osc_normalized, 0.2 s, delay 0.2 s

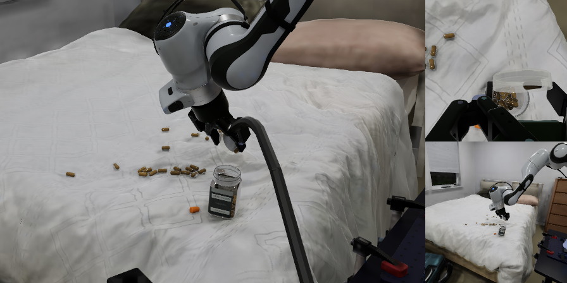R 570 -29 178, -5 -52 -85, -100 6 2, 66. Camera -73 971 687, 52 -76 -39, -82 -57 0

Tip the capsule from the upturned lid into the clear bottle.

[0.001, 0.017, -0.002, -0.140, 0.012, -0.002, 0.41]
